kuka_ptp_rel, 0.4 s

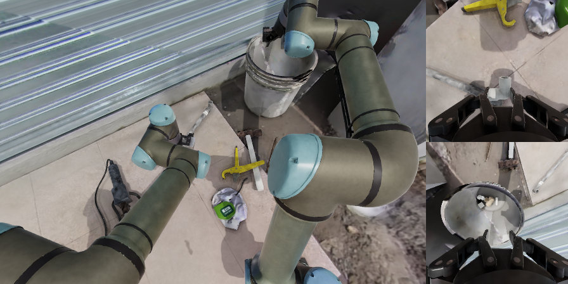R joints 64 -62 62 -119 -87 -5, 791 -505 356, 45 -16 -88, 34 94 0, 56. L joints 52 -61 94 -125 -91 -100, 583 -16 65, 0 -3 -100, -89 46 -2, 52. Camera 162 -28 899, 46 -16 -87, -33 -95 0

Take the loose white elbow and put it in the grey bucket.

R: GRIP(55.5)
L: PTP_REL {A1 5.01, A2 -10.32, A3 9.52, A4 -13.43, A5 -21.04, A6 -16.26}
L: GRIP(11.7)
